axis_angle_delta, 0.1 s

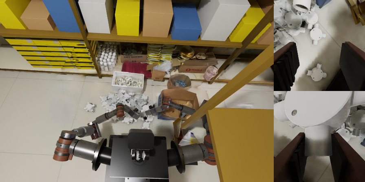R 389 -105 284, 17 38 -91, 46 -85 -27, 23. L 343 14 313, 3 -50 -87, -69 -64 34, 43. Camera -89 23 1607, 47 0 -88, 3 -100 2

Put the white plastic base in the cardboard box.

right position: 11.2 -12.9 -1.9; rotation: -0.01 -0.17 -0.99 25.0; gripper: 0.0
left gripper: 4.2
